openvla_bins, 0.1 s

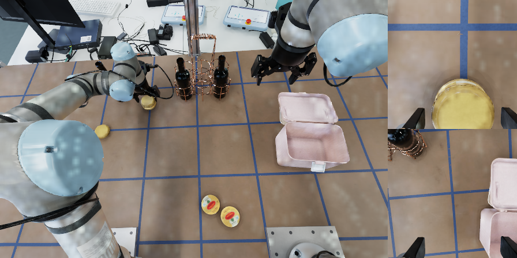R 238 -138 536, 11 35 93, 99 0 -11, 88. L -233 -142 905, 5 41 91, 100 -5 -4, 88. Camera 789, -5 -41 -91

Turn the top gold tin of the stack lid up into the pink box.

128 128 128 128 128 128 255 128 128 128 128 128 128 138
